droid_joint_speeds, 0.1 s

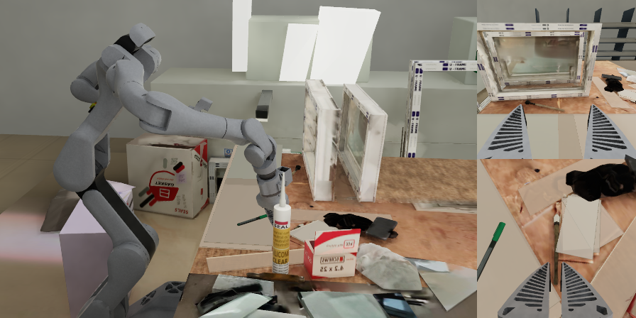R joints 29 -68 -97 -100 50 -46 33, 537 -258 43, 20 30 -93, 83 -55 0, 20. L joints 129 -3 -8 -164 -5 16 -5, 340 257 207, 94 0 -35, 0 -100 -1, 119. Camera 544 -1768 840, -9 93 -34, 100 10 0

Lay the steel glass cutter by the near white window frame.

[-0.05, 0.04, 0.01, 0.03, 0.08, 0.00, -0.13, 0.84, 0.00, 0.00, 0.00, 0.00, 0.00, 0.00, 0.00, 0.01]
